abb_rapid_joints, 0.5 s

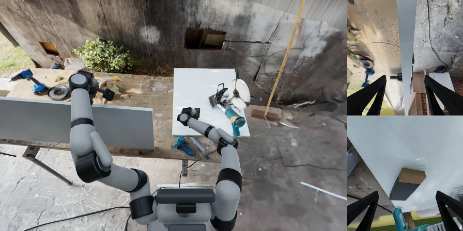R joints -62 11 -67 -69 -46 57 -95, 555 -129 80, 5 -40 -91, 99 -12 11, 89. L joints -8 159 17 -90 49 -21 -89, 429 426 471, 4 35 -94, -100 8 -1, 59. Camera -127 38 1149, 57 -1 -82, -2 -100 0
T_ROB_R: MoveAbsJ [-62.3,11.2,-66.8,-68.9,-46.1,57.4,-94.7], vmax, fine, tool0;
T_ROB_R: g_MoveTo 89.3;
T_ROB_L: MoveAbsJ [-7.6,158.8,16.9,-90.1,49.5,-21.3,-89.3], vmax, fine, tool0;
T_ROB_L: g_MoveTo 59.2;

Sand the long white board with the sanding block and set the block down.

T_ROB_R: MoveAbsJ [-64.5,2.8,-67.1,-51.1,-42.2,48.1,-91.7], vmax, fine, tool0;
T_ROB_R: g_MoveTo 89.1;
T_ROB_L: MoveAbsJ [-7.8,156.5,19.0,-90.5,47.5,-19.3,-91.4], vmax, fine, tool0;
T_ROB_L: g_MoveTo 59.6;
